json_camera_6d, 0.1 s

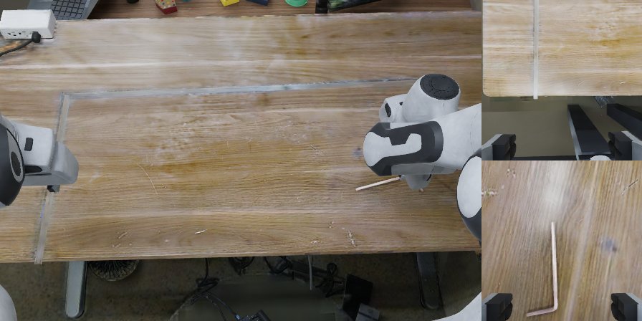R 358 -6 1159, 0 45 89, -23 -87 44, 78. L -361 44 846, 1 46 89, 100 -4 1, 78. Camera 1137, 0 -46 -89
{"right": {"position": [0.358, -0.006, 1.159], "rotation": [-0.972, 0.209, -0.107, -0.234, -0.866, 0.441], "gripper": 0.078}, "left": {"position": [-0.361, 0.044, 0.846], "rotation": [-0.043, -0.886, 0.461, 0.999, -0.041, 0.014], "gripper": 0.078}}

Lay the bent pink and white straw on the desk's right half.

{"right": {"position": [0.359, -0.004, 1.149], "rotation": [-0.969, 0.219, -0.113, -0.247, -0.862, 0.443], "gripper": 0.078}, "left": {"position": [-0.361, 0.044, 0.846], "rotation": [-0.043, -0.886, 0.461, 0.999, -0.041, 0.014], "gripper": 0.078}}
